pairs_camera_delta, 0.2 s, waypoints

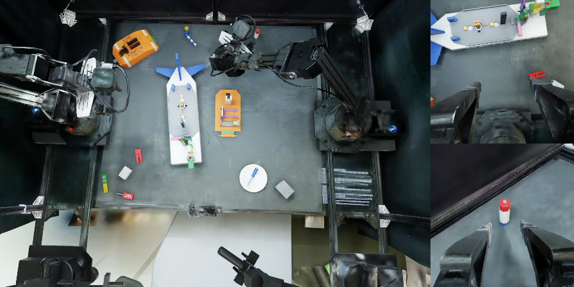R 136 -404 1004, 61 -61 51, 75 66 -12, 34. L -277 -121 741, 48 18 86, -3 98 -19, 60. Camera 963, 0 -18 -98

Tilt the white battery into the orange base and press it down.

R: position x=+5 y=-4 z=+7 rotation rx=+0.5 ry=-0.1 rz=-0.7 grip=-1 | L: rotation rx=+0.0 ry=+0.1 rz=+0.0 grip=+1
